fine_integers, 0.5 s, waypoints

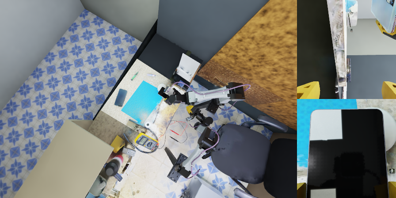R 369 -117 88, 59 -2 -81, -4 -100 0, 71. L 171 -145 7, 99 -17 0, 0 -1 100, 55. Camera 389 137 1120, 9 -14 -99, -84 -54 0
36865,-11748,8797,29805,-577,9635,7063,17078,-14490,719,12945,10788,10950,5535

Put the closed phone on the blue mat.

48848,-4364,8657,30342,1709,9630,6048,17079,-14489,723,12944,10789,10950,5577
